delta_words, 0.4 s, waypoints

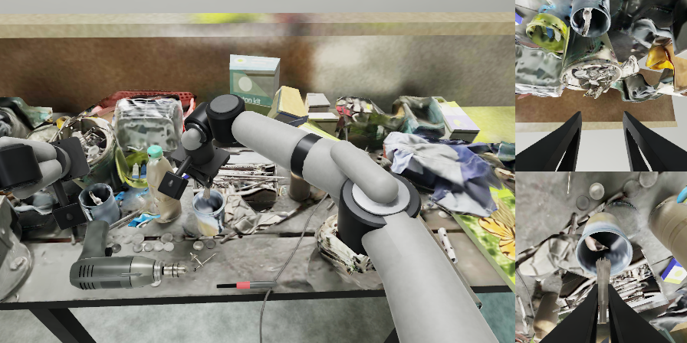R -102 589 537, 5 100 8, -87 0 49, 9. L -358 486 485, -32 68 66, -90 0 -44, 39. Camera 743, 1 72 70, 100 -1 0

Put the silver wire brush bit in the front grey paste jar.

R left 1 down 45 near 2 tipaway 0 close 9 L right 0 tipaway 0 open 1
